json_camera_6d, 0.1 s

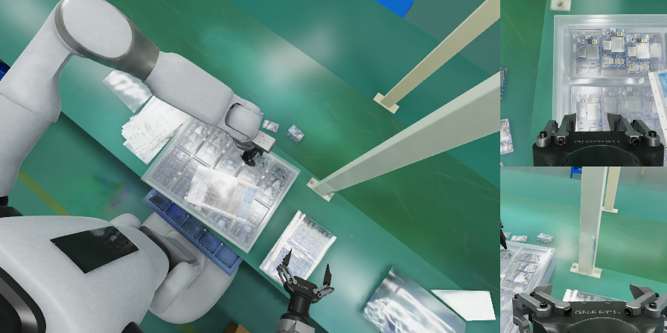R 163 244 735, 34 -61 72, 92 37 -12, 102. L 27 -23 950, 18 32 93, -55 82 -17, 43. Camera 1009, 0 -21 -98
{"right": {"position": [0.163, 0.244, 0.735], "rotation": [0.198, -0.701, -0.685, 0.920, 0.375, -0.118], "gripper": 0.102}, "left": {"position": [0.027, -0.023, 0.950], "rotation": [0.815, 0.481, -0.323, -0.550, 0.817, -0.174], "gripper": 0.043}}

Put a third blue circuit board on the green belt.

{"right": {"position": [0.163, 0.244, 0.735], "rotation": [0.198, -0.701, -0.685, 0.920, 0.375, -0.118], "gripper": 0.102}, "left": {"position": [0.028, -0.026, 0.952], "rotation": [0.815, 0.482, -0.320, -0.550, 0.818, -0.168], "gripper": 0.025}}
